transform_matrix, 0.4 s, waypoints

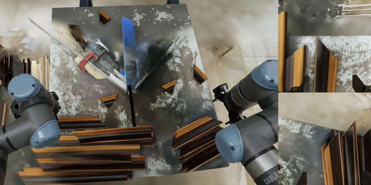R 366 -299 194, 0 0 -100, -95 -30 0, 87. L 415 310 93, 0 0 -100, 100 4 0, 73. Camera 171 52 939, 36 -8 -93, -8 -100 5
right matrix: 0.298 -0.954 -0.004 0.366 -0.954 -0.298 -0.002 -0.299 0.000 0.004 -1.000 0.194; gripper: 0.087
left matrix: -0.039 0.999 0.002 0.415 0.999 0.039 0.004 0.310 0.003 0.002 -1.000 0.093; gripper: 0.073

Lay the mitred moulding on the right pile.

right matrix: 0.298 -0.955 -0.004 0.366 -0.955 -0.298 -0.002 -0.300 0.000 0.004 -1.000 0.193; gripper: 0.088
left matrix: 0.035 0.999 0.001 0.412 0.999 -0.035 0.003 0.295 0.003 0.001 -1.000 0.055; gripper: 0.072
